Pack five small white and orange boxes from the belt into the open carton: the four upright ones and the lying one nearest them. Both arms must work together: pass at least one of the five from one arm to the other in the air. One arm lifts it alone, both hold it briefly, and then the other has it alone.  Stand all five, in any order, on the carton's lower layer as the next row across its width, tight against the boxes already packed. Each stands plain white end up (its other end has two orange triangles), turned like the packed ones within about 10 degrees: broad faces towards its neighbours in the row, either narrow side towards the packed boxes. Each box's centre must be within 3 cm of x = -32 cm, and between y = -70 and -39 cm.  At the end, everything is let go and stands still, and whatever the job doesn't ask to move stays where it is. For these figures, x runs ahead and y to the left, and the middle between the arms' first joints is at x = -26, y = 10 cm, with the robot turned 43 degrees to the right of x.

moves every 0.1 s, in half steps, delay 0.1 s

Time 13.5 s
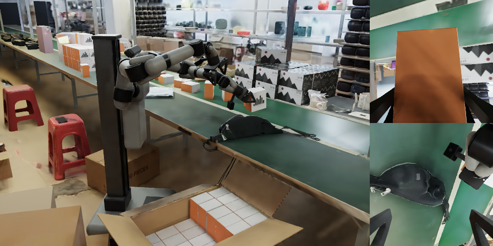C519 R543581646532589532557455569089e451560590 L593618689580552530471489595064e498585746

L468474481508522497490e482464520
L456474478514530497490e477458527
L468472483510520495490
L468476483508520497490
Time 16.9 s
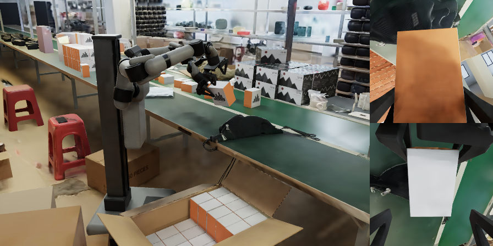C519 R543581646532589532557455569089e451560590 L544600658575551459564456562064e481562759

hold
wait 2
R502506502498504498491
R505512506496506498491
R507524511492508497495
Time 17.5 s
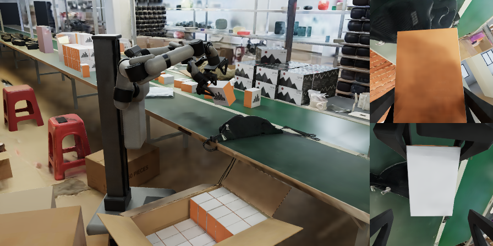C519 R544582645533589530558455568083e451560590 L544600658575551458564455562064e481561760

R510532519489510495500
R510534521492506497500
R510530517
R509524509
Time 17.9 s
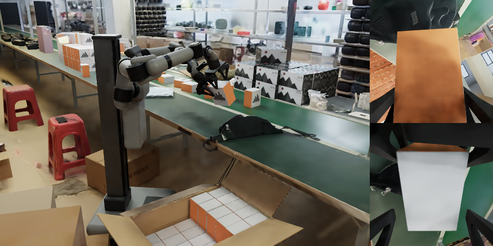C519 R546587647537590522561458568080e452560591 L544600658575551458564455562064e481561760

R507520509
R505512508500500500460
R500510504500500500460
R500508502500500500460
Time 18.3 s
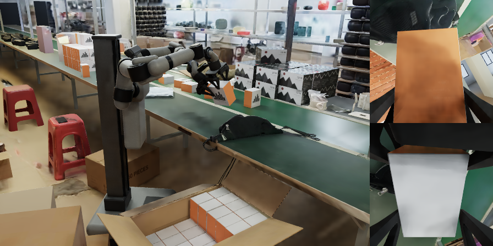C519 R547589649538590522560458568063e453560591 L544600658576551459564455563064e481561760

R500506502500500500460
R500506502500500500460
R500506502500500500460
R500506502
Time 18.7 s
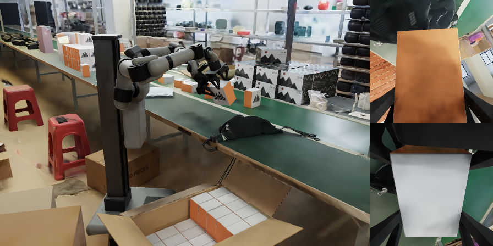C519 R547589649538590521560458568062e453561591 L544600659576551459564455563064e481561760

R500506500
R500506500 L500500500500500502514
R500504500 L500500498500500502514
R498504498 L502498498500500500513
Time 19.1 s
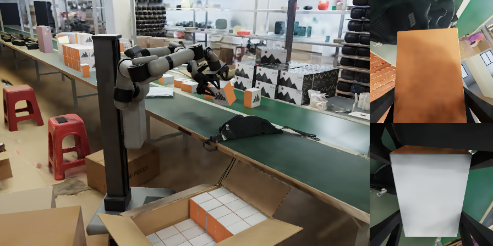C519 R548590649538590522560458568062e453561591 L544599659576550459563455563068e481561760

R500494500 L500506502
R500492502 L500508502
R500494500 L502508502
R500496498 L502504502
R509494489500502500490 L495504509500500500514
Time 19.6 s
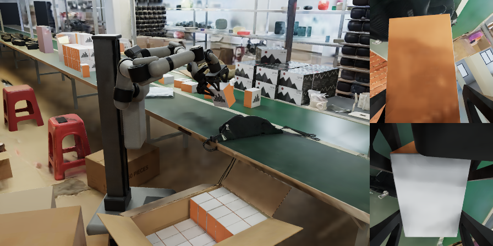C519 R547591649537590522561459568062e453561591 L544599658576550459563454562076e481561760

R518490480502504502490 L487504515500500500514
R519486454502512502490 L479506530498498500508e466486524
R513488434502518504490 L479510546498494500500e453482533
R504494443503516506490 L484508542498494500500
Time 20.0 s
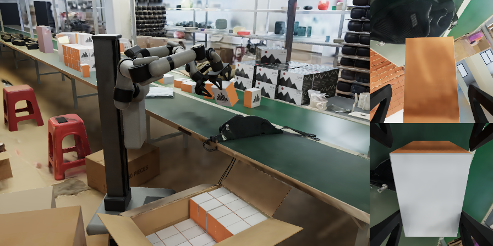C519 R550589644538590521563458565062e453561591 L541600662576550459563455563088e478560762

R486498439501520506490 L506504540496488498500
R464502443503524508490 L521512548494482501500
R456506438503528508490 L528516555494478501500
R456506438501528508490 L530518553492476501500e477496512
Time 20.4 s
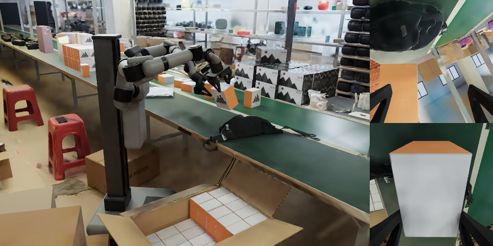C519 R547590632536592518575460553062e447560589 L543601670580548464557457570088e472559767

R456500438501526506490 L529520551492476501500e479494508
R458498440503526506490 L533510551494478499500
R458502440503528506490 L535502551494478497500
R456504440503528508490 L534512553492476499500
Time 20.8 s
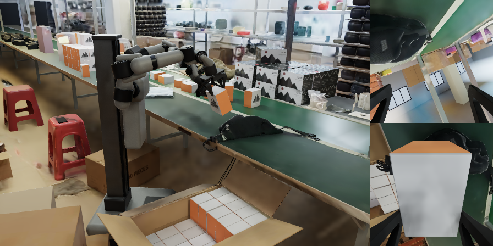C519 R539591621534593512585464538062e435557588 L549605680584548474547461579088e469559769

R456502444503526506490 L531516551492476501500
R460506440501526506490 L530522553492476503500
R460512440503528508490 L532518553492476501500
R462514444503526508490 L529518551494476501500e494500501
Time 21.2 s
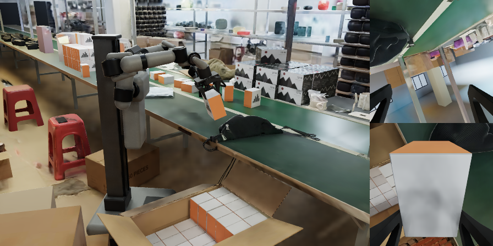C519 R531593609532594508592467520062e426555588 L555606689587546484534466588088e468561771

R462520446503526508490 L529520551494476503500e496500500
R464526443503526508490 L529514547494476501500
R468528445503526508490 L529506543492478499500
R474532446503526508490 L527512544492478501500
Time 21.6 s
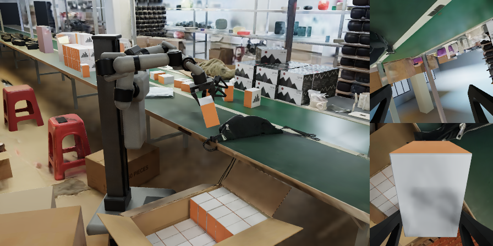C519 R524598598528596504596472502062e420555588 L561610698588547496520471593088e468561771

R476542446503526508490 L529514547492476501500
R476546446503526508490 L529512549494476499500
R483552447503526506490 L527514546494478501500
R489552449503526506490 L527514544492480501500
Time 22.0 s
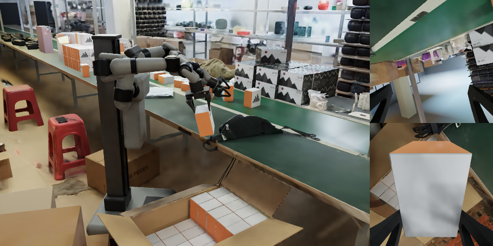C519 R519606589523597502596477485062e417556589 L566613707588547506506475597088e469563772

R490556445503526508490 L527512544492478501500
R494538460500516504490 L517508530496484500500
R497540466500516504490 L517508530496486500500
R496552462502520504490 L522510534494482501500
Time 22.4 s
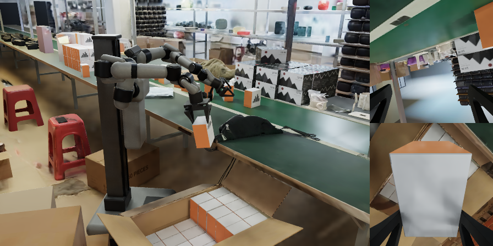C519 R518615580519598500594482471062e419557588 L571615715587548515494479598088e470565772

R497560452503524506490 L527512544494478501500
R497548470503516506490 L517512526496486500500
R499546474503516506490 L517510526494486501500
R501552466503520506490 L521512532492482501500
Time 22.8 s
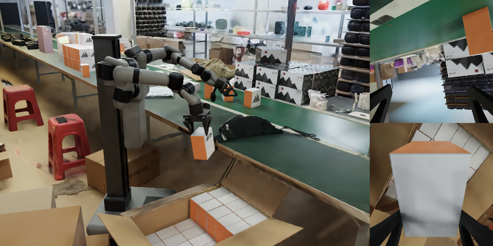C519 R516625572515599499589486458062e422559586 L575616722584548523483483597088e471567772

R500558456503522506490 L526512542494478499500
R497548474502516504490 L515512529496484500500
R499546474502516504490 L515512527494486503500
R499554466503520506490 L523510532494482501500
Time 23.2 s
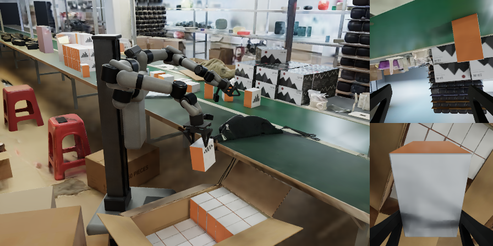C519 R516635565512599498583489446062e426562585 L579618729581550530472487595088e473569772

R498560456503522506490 L527514544494478499500
R499546474502514504490 L515516527494486501500
R503542474502516504490 L515514527494486503500
R505548465502520504490 L524510534494482501500
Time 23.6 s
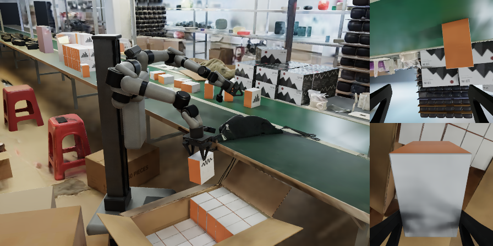C519 R515646558507600499576494435062e432566583 L584620736578551537462491592088e475571771

R504554455500522504490 L526514542494478501500
R497546474502514504490 L515516527496486502500
R500548478502514504490 L515514525494486503500
R501554470502516504490 L522512534492482501500
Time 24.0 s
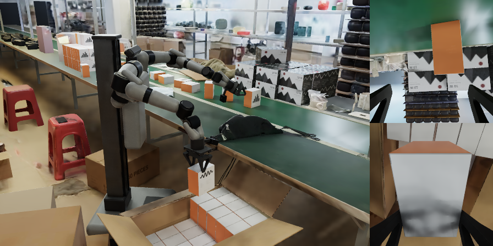C519 R514656551503600499567497426062e437571582 L588622742573553544452494587088e478573770

R502558464502518504490 L527514544494478501500
R498546478502512504490 L515518529496486502500
R497546488502510502490 L512516519496488500500
R501542488502508500490 L514510519494488501500
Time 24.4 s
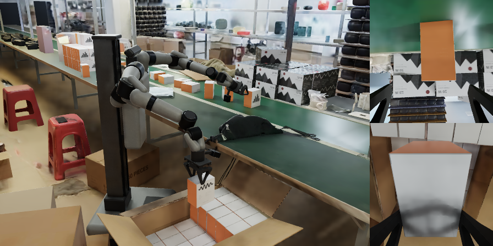C519 R514666546500600500560500420062e443577581 L593624750568554550442497582088e481576768

R502536484500508500490 L514508523496488500500
R501530488500506502490 L510510517498490502500
R503524492 L505512512498492502500
R503518494500504500490 L505508508
